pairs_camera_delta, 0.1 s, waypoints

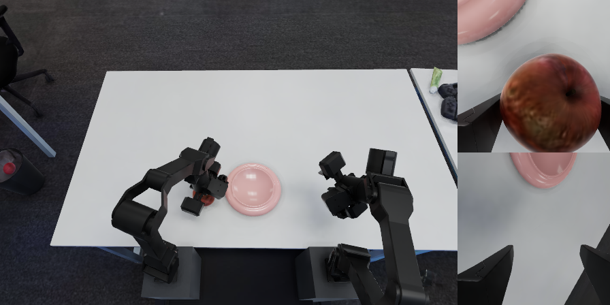R 285 82 793, -31 -7 95, -52 -82 -23, 57. L -86 143 931, 2 51 86, -36 81 -46, 68. Camera 923, -2 -49 -87

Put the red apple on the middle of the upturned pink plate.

R: position x=+0 y=+0 z=+0 rotation rx=+0.1 ry=-0.2 rz=-0.7 grip=+1 | L: position x=+0 y=-4 z=-7 rotation rx=-0.3 ry=-0.3 rz=-0.4 grip=-6
